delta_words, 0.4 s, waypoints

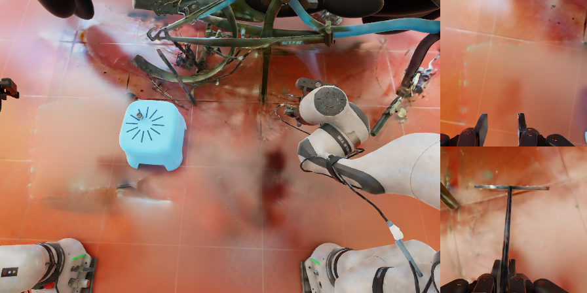R 280 848 409, 10 93 34, 96 0 -28, 12. L -658 700 415, -2 98 21, 99 0 12, 36. Camera 1034, -1 94 33, 100 1 0

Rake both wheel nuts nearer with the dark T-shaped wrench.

R right 90 down 29 away 58 tipaway 1 ccw 6 close 12 L close 1
